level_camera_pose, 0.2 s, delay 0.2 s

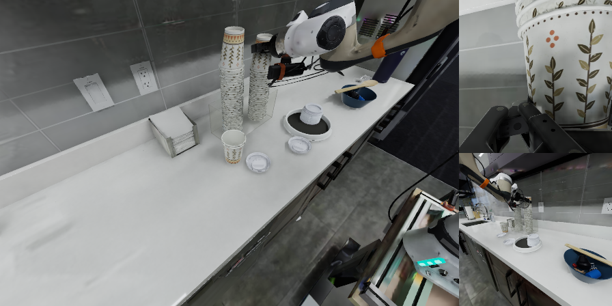R 126 260 793, -34 39 86, -94 -5 -35, 63. Camera 579, 0 74 68, 100 0 0
R532565448466539586406495465063

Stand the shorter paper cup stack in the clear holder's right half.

R530570449463539585407492464029
